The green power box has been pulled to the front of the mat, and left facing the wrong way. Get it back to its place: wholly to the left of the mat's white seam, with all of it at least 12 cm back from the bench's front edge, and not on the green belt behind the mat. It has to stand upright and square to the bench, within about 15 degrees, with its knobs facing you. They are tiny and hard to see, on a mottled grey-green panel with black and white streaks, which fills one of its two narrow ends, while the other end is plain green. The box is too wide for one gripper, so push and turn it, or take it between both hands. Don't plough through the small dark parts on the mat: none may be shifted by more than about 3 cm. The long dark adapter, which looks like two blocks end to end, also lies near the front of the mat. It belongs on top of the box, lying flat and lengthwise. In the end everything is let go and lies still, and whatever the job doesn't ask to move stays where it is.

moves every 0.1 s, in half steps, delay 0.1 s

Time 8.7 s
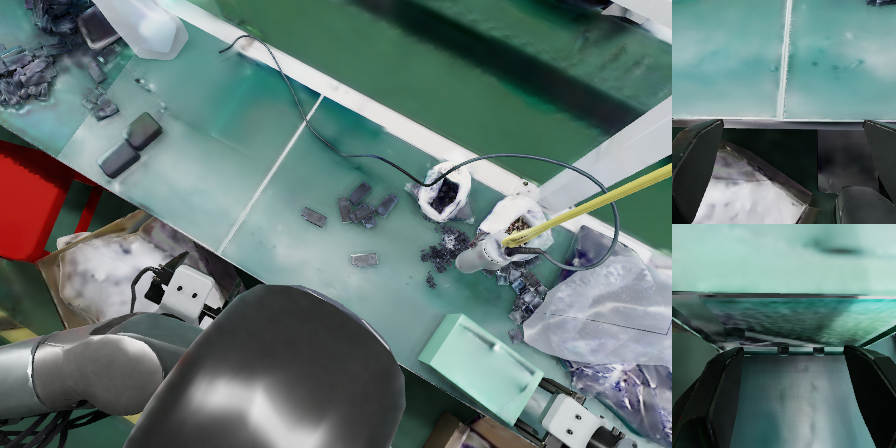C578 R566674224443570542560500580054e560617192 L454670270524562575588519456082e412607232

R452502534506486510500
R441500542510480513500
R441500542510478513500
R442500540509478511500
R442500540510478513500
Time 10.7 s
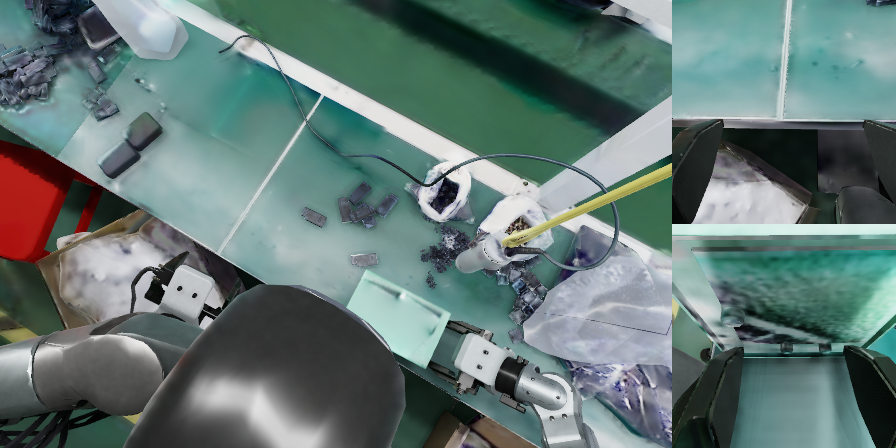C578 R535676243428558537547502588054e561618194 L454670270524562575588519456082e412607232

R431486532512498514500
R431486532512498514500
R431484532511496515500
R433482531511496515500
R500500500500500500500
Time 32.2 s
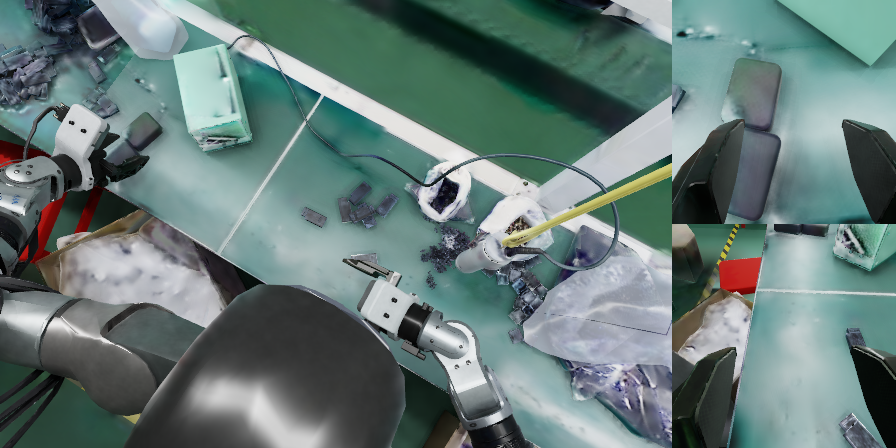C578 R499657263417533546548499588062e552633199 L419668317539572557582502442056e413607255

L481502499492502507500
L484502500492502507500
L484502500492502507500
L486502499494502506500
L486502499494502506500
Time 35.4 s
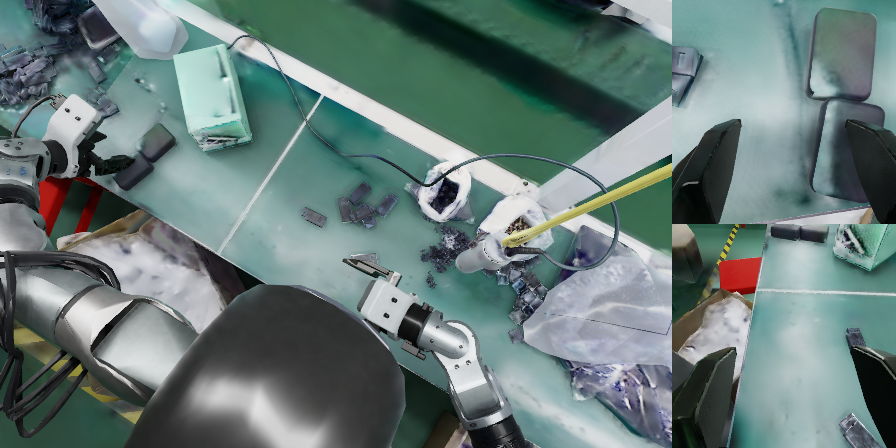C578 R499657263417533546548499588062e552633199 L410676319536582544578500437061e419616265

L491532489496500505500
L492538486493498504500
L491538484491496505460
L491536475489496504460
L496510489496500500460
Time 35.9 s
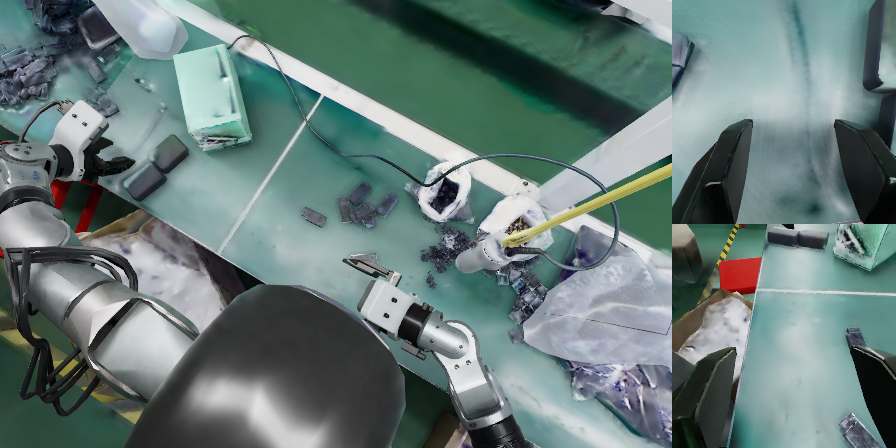C578 R499657263417533546548499588062e552633199 L409681317534584543578500437028e422621267

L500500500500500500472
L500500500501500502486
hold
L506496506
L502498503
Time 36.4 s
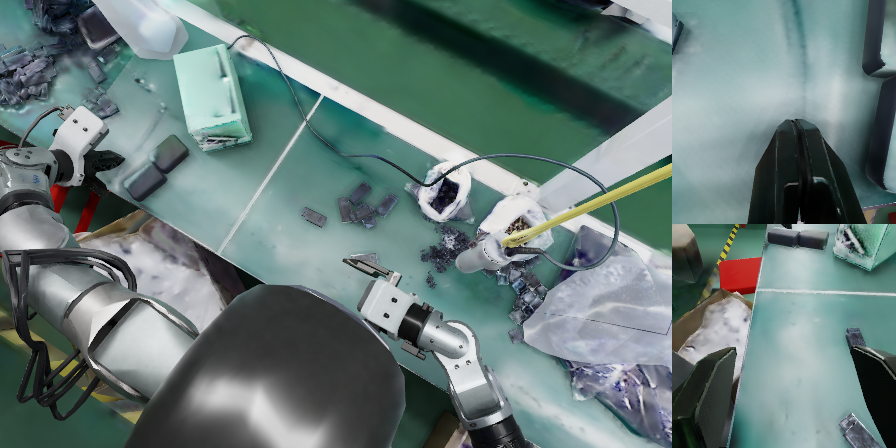C578 R499657263417533546548499588062e552633199 L409682317534584542578500437000e421621266

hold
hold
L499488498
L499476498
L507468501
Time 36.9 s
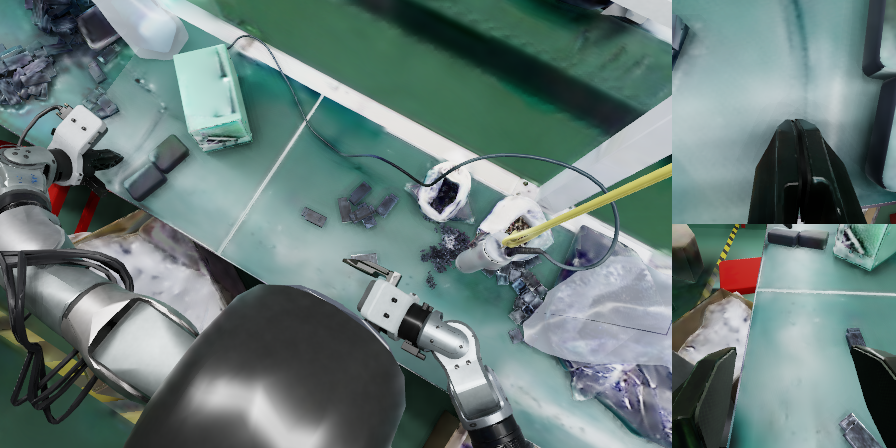C578 R499657263417533546548499588062e552633199 L408680317533584542578501437000e420620265

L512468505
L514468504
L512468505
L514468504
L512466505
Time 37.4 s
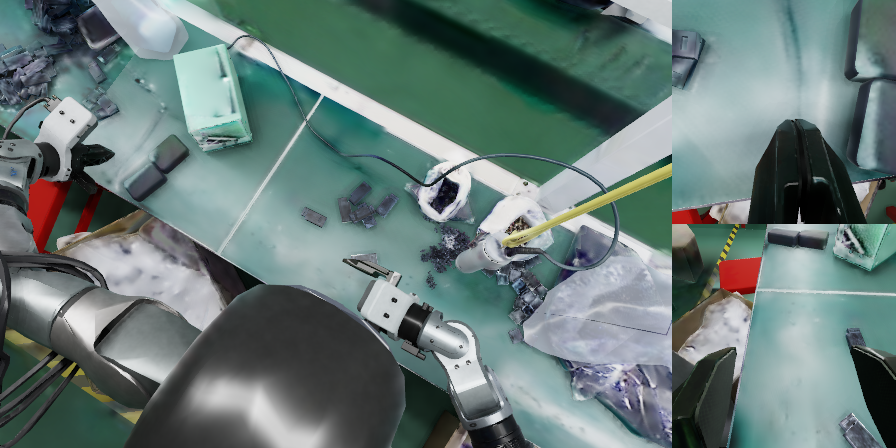C578 R499657263417533546548499588062e552633199 L409672316533585542578501437000e417610263

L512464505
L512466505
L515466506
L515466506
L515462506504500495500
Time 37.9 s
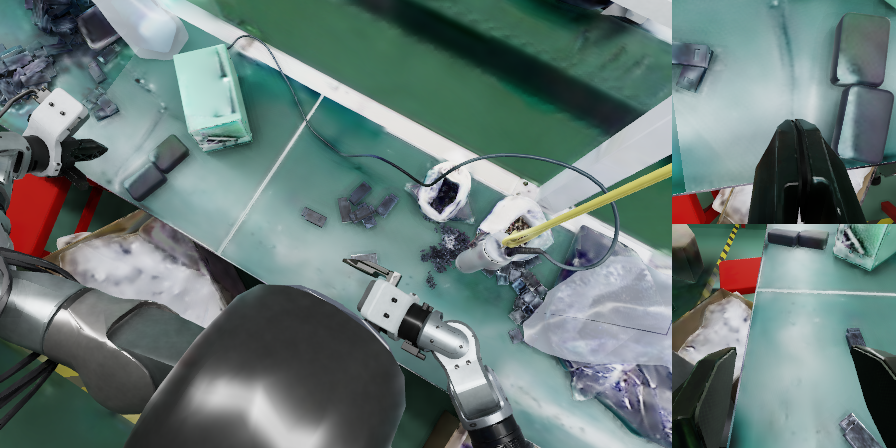C578 R499657263417533546548499588062e552633199 L409666315532585541578501437000e416603262

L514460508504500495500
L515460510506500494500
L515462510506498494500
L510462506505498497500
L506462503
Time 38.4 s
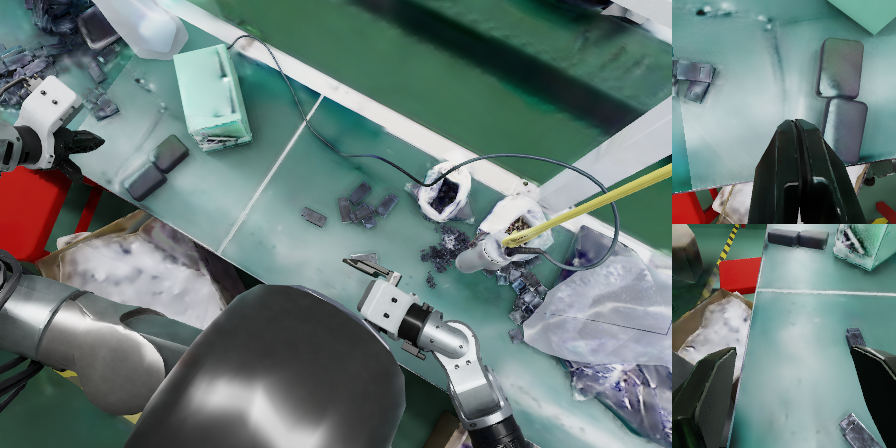C578 R499657263417533546548499588062e552633199 L412658315534585541578500437000e416596260

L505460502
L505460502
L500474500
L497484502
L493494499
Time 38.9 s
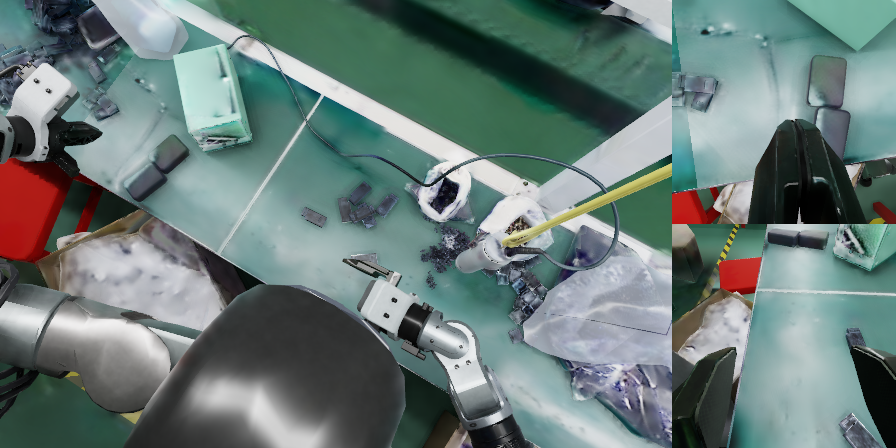C578 R499657263417533546548499588062e552633199 L414653316534584542577501436000e415594258

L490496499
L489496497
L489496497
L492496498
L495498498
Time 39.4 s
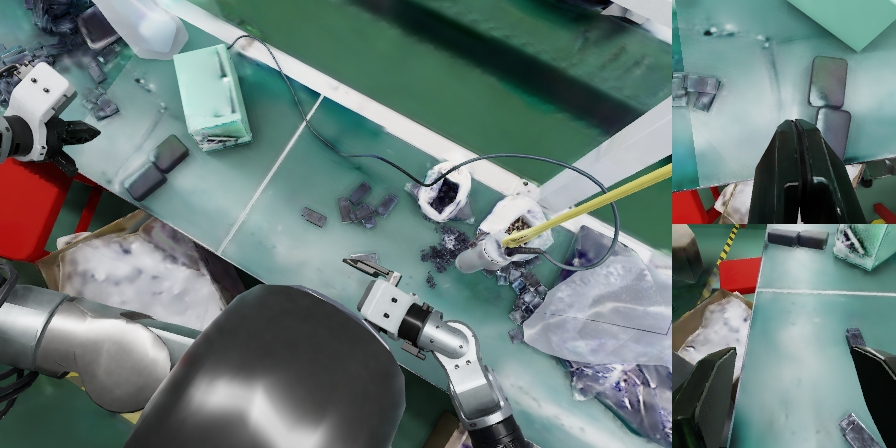C578 R499657263417533546548499588062e552633199 L414652316534584543577501437000e415594257

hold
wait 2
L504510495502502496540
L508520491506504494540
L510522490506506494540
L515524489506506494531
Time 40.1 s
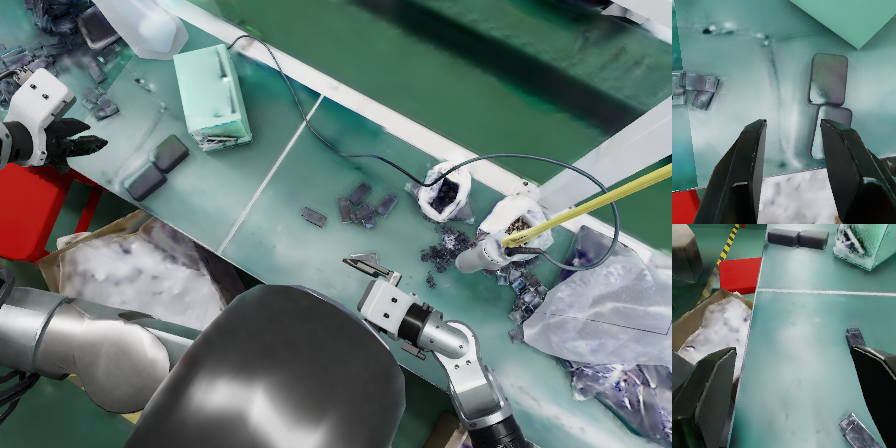C578 R499657263417533546548499588062e552633199 L414654314536582544577501436044e414595256

L515526489506506494518
L516528488507506492506
L517530486507506492500
L512522489504504495500
L512522489504506495500
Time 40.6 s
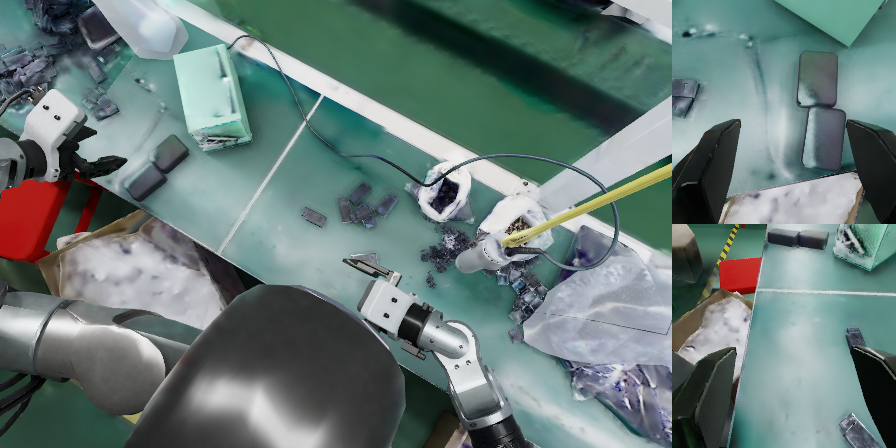C578 R499657263417533546548499588062e552633199 L416659312541578547575501433061e413598254

L515524489506506494500
L515530487508506493500
L511532482506506494500
L509524488502506496500
L507526489502506499500
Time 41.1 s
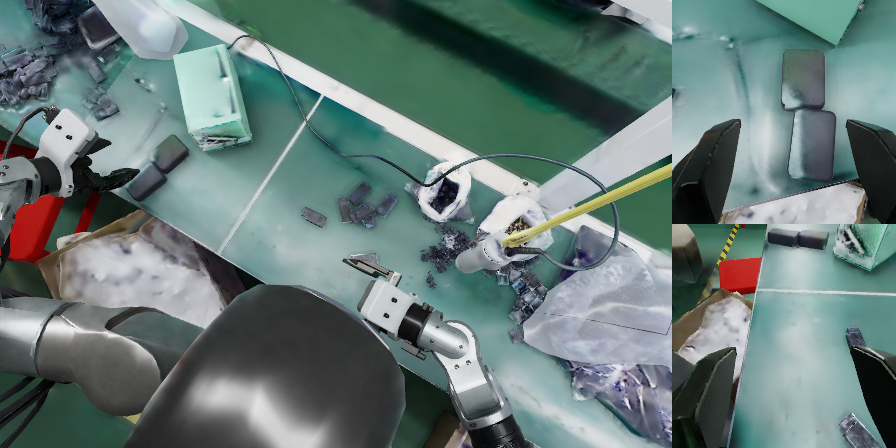C578 R499657263417533546548499588062e552633199 L419665310547573550572501431061e412603252

L507528489503506498500
L510532490504506495500
L507532487501506497500
L507532487
L506534490
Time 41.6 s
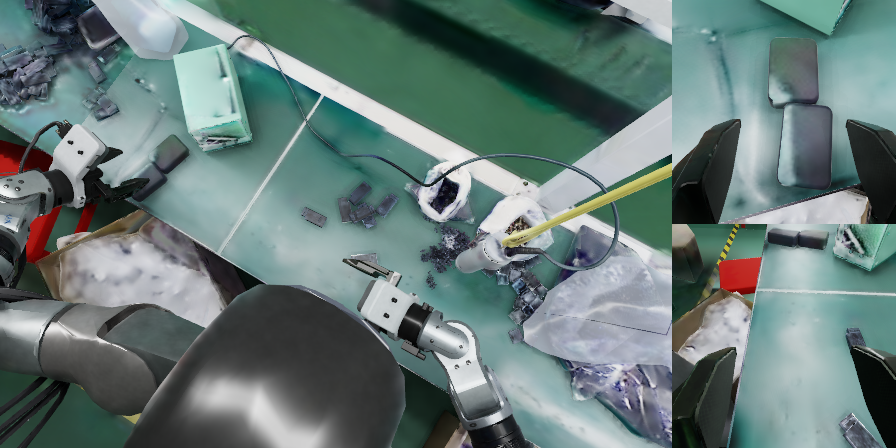C578 R499657263417533546548499588062e552633199 L421670309550570550571500429061e412609252

L505534493500502500500
L502524495
L502522495
L502524496
L503530498
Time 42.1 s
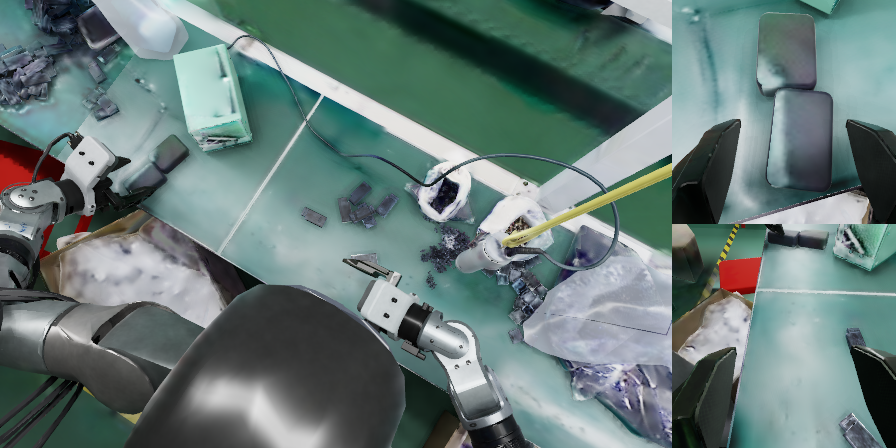C578 R499657263417533546548499588062e552633199 L421676308550570551571500429061e413614251

L501532497
L498522497499504503460
L498510497499504503460
L501502497499504503460
L502500499499502503461
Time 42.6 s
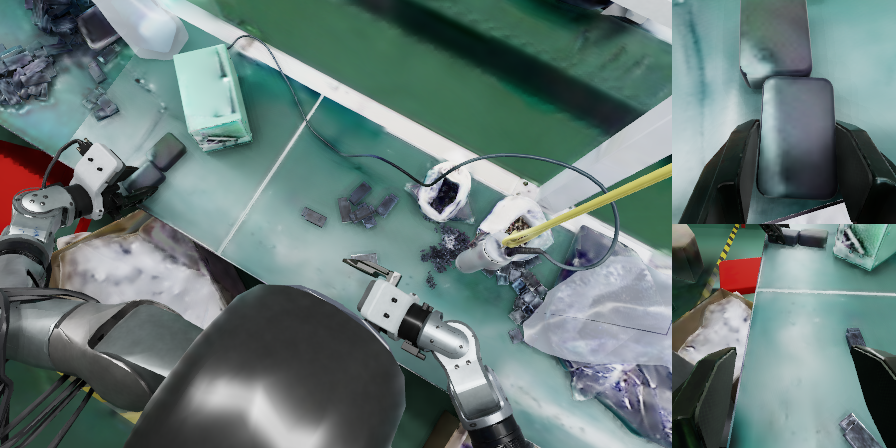C578 R499657263417533546548499588062e552633199 L422681307551570550570500429039e415619252

L502500499499502503461
L500500500498502501461
hold
hold
L500488500
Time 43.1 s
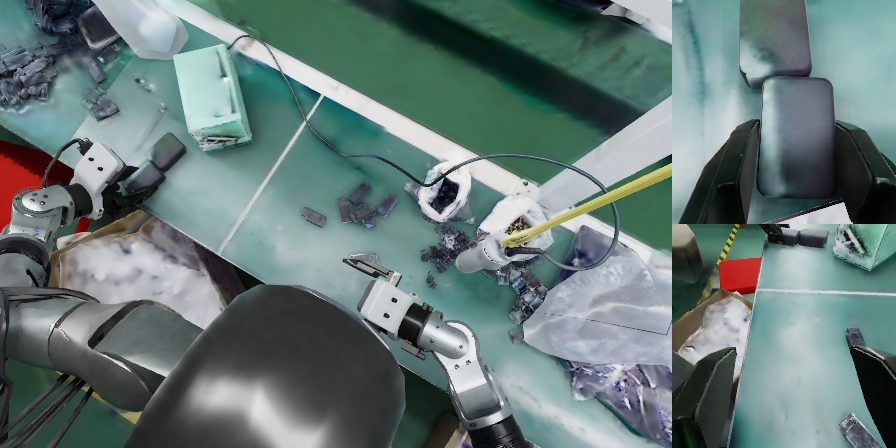C578 R499657263417533546548499588062e552633199 L421681307551570550570500428039e415618252

L500476500
L501466502
L507460512505500497490
L510454517509500495490
L509454516507500496490
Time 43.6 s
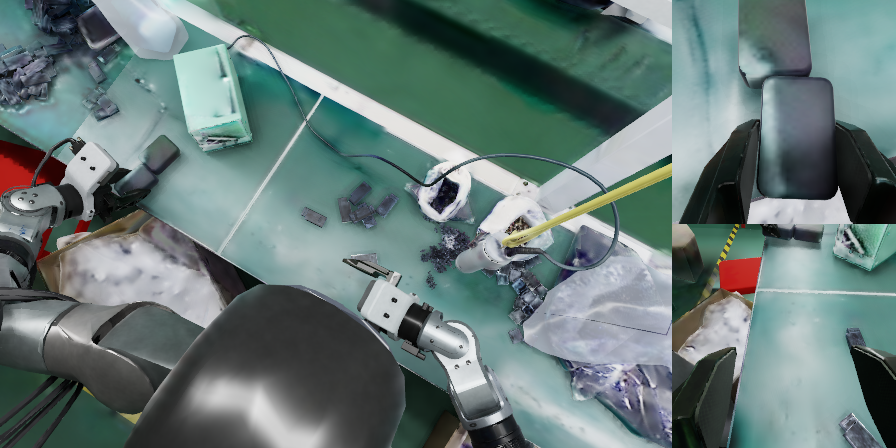C578 R499657263417533546548499588062e552633199 L420677305549573547570500428039e413613251

L509454516507500496490
L510454517509500495490
L508454518509500495490
L508454518509500495490
L510454517508500493490
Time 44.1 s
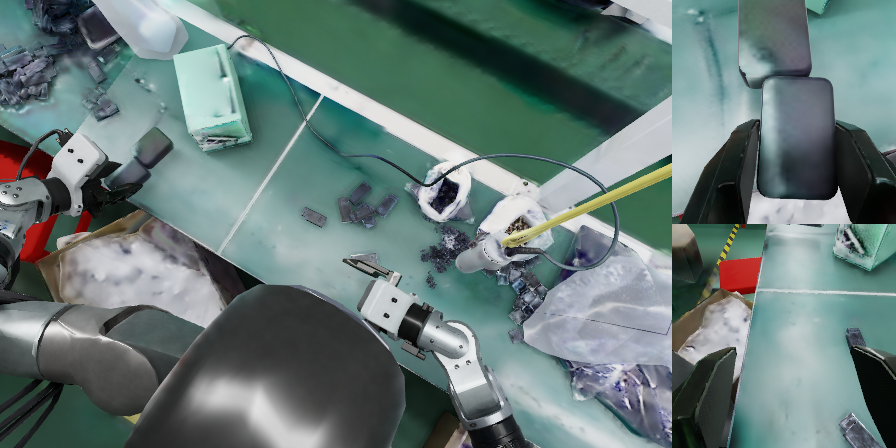C578 R499657263417533546548499588062e552633199 L419670305549574547570500428039e412606251

L509454516508500493490
L509452516507500496490
L509452516507500496490
L512452516509500495490
L510454517509500495490
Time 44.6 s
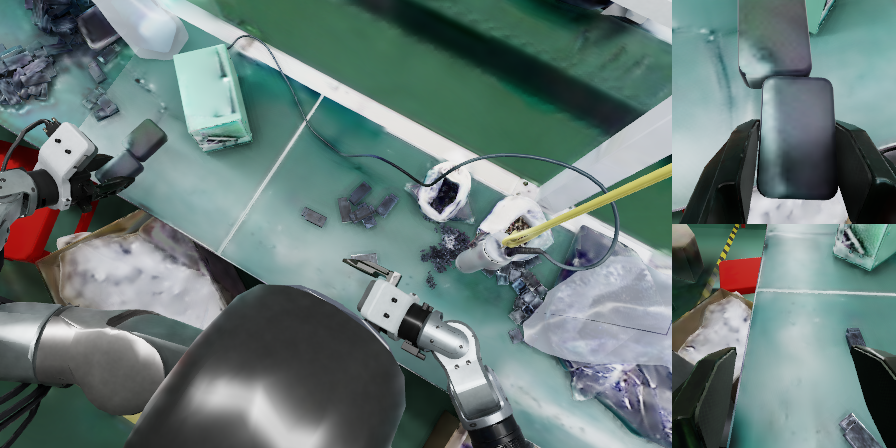C578 R499657263417533546548499588062e552633199 L420662306549574547570500428039e412599250

L508454514507500496490
L506452515507500496490
L508450514509500495490
L506452515509500495490
L504466511508500493490
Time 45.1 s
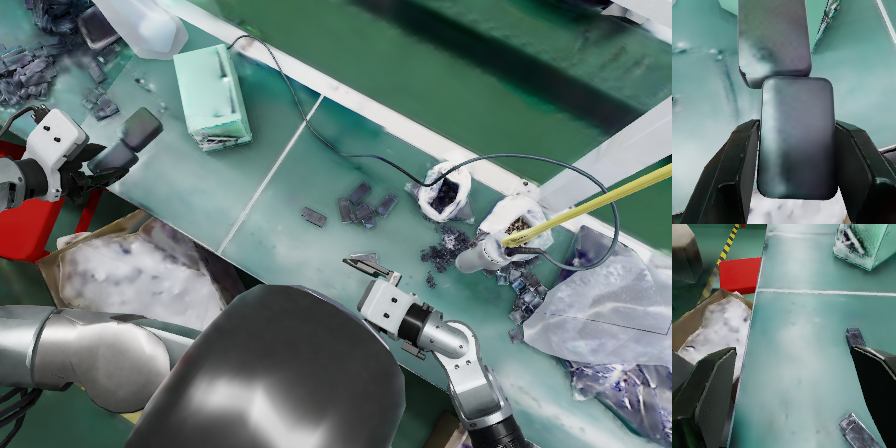C578 R499657263417533546548499588062e552633199 L421655307549573547569500428039e412595249

L504476511507500496490
L500484509507498496490
L498486508505498497490
L499488507505498497490
L498488508505498497490
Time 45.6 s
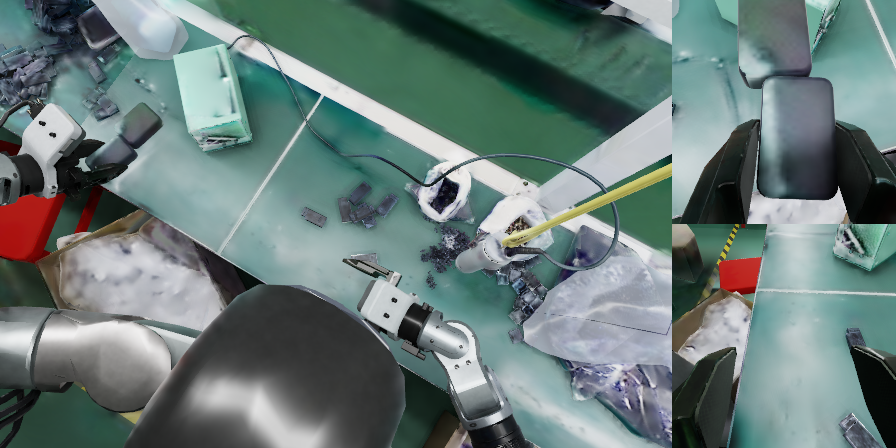C578 R499657263417533546548499588062e552633199 L421653307550573547569500428039e412594249

L499488507506498499490
L500492504
L499496503
hold
hold
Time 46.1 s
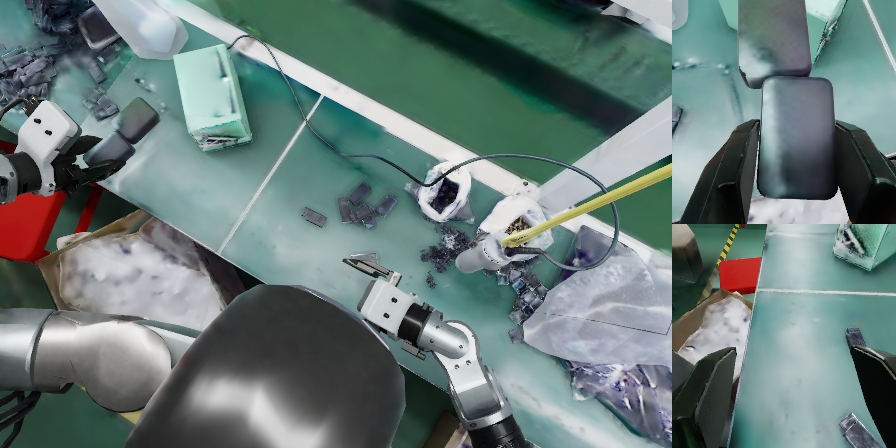C578 R499657263417533546548499588062e552633199 L421651308550571549569501428039e412593248

hold
hold
L509500508500492500490
L520500514500486500490
L526500517499482498490
L530498520499482498490
